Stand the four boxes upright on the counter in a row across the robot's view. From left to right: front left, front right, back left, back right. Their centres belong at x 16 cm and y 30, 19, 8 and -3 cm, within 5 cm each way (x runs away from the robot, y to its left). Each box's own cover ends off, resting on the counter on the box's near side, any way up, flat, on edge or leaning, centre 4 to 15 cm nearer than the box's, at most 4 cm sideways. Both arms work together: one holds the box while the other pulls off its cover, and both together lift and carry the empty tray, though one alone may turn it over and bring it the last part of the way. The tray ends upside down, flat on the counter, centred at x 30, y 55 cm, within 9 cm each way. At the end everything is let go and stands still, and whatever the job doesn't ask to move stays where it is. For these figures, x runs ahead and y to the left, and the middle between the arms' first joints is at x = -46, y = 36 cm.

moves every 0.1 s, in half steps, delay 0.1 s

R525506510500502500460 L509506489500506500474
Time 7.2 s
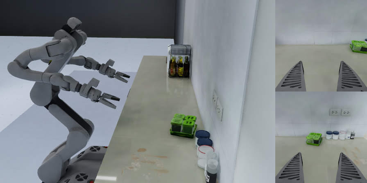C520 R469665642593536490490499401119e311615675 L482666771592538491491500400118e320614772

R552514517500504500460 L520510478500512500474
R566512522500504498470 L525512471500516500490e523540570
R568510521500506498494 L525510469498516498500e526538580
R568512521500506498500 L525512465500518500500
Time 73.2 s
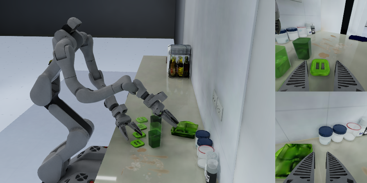C520 R560691622574562474467500406037e420652650 L496707613552539424417500444091e428652758

R516530557502502500500 L482480540502498502500
R509518533 L488492525
R506510520 L489488527500496500500
R503508514 L489482535
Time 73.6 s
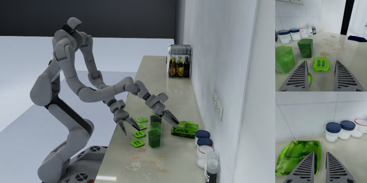C520 R563696631573563474466500406037e421652655 L493703619553540425418500443091e425655765

R503508514 L487486533
R501506506 L491492529500496502500
L492492525
L492494521
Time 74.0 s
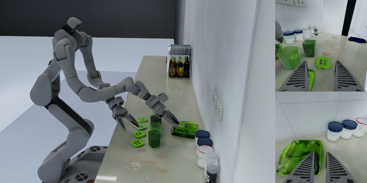C520 R563697634574563474466500406037e421652656 L491699625554540426419500441091e422656770

L496496518502498500500
L497498514
L497496512
L497496512500498500500e484506506
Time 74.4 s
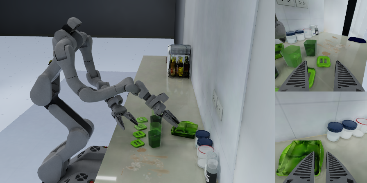C520 R563697634574562474466501406037e421652656 L490698628555540427420500440091e420657773

L497498512e482506506
L495498511
L499498508
L503500506
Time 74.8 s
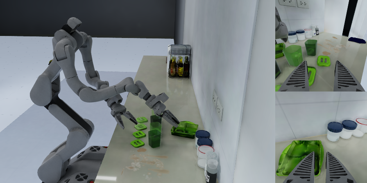C520 R563697633574562474466501406037e421652657 L489697629555540427420499440091e418658774

L505500506
L504500504
hold
hold
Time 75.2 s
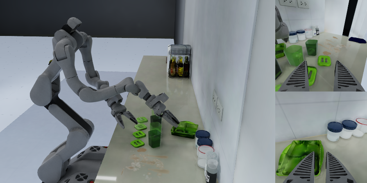C520 R563697633574562474466501406037e421652657 L490697630555540427420500439091e418658775

hold
R515520492500500504500 L503490528500496500495
R531540487503502508500 L507480556500494500495
R541534484503502506500 L506480566500494500489
R543526486502500504500 L504482566500496502489
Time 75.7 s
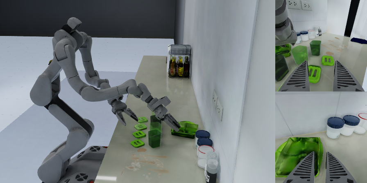C520 R566704632571566474465500406037e424650656 L491694637558539429422501437085e416658779

R535522489 L506482566500496502489
R531516487 L508482565500494502489
R525514490 L508482562500494504489e471498535
R523510490 L510482561502494504489e473498531
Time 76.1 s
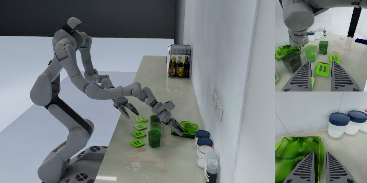C520 R571711630569567474465500406037e431646656 L495689651561540431425500434066e412657789

R520502494 L510482559502494502489
R514496497 L514482561500492502489
R510494499 L516484559500492504489
R508492499 L516484557502492504489
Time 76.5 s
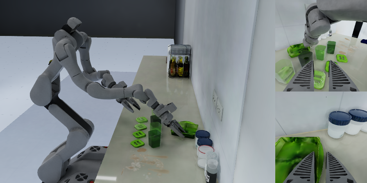C520 R573713629569567474465500406037e433644656 L499684666565542436430500429045e407656796

R506492501500500498495 L519484554502492504491
R506492501500500498495 L521486552500492504500
R506492501500500500489 L523490548500490504500
R504494500500500500489 L522494542502490504500
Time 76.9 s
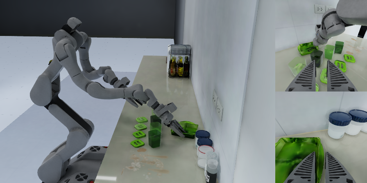C520 R574713629570567474465500406029e433644656 L505682676568543441434501425036e406655799

R502496500500500500489 L524494536500490504500
R500498500500500500489 L527494534500490504500e489506489
R500498500500500500491 L533498529500490504500
R500500500500500500492 L541500528502488504500
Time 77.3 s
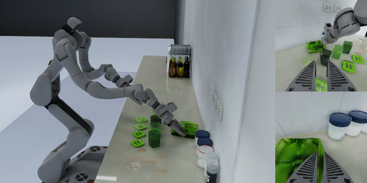C520 R574712629570567474465500406015e433644657 L511681685571546447440500420036e405656798

R505500512500496500495 L553500529503486506500
R510500523500494500495 L563496524503486506500
R518498536500490500505 L566496518503486506500
R523498546500488500500 L566494516503486506500
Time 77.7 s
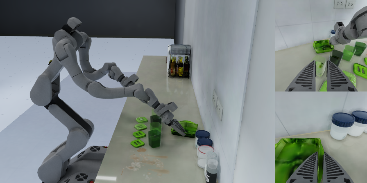C520 R575712632570567476468500405015e434643657 L522682692574550456449501414036e409657791

R524498544500490500500 L567494512501488506500
R526498542502490500500 L569494507501488508500
R521498532502492498500 L569494505503488508500
R516498521 L568490501501490506500
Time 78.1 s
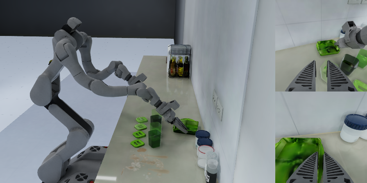C520 R580712641572567482475500403015e437640658 L537682697576556466459501409036e419656781

R509498511 L570490499501488506500
R505498508 L570492497501488508500
L565494492501490506500e563470464
L563494490502490504500e562468472
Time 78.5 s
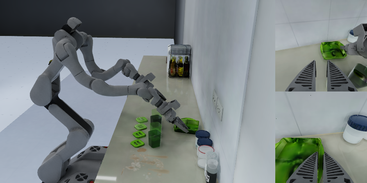C520 R581712642572567482476500403015e438640659 L549682698575560473466500406036e429653773

L559506482501492506500
L553514471501494506500
L551526467500494504500
L549534467500492502500
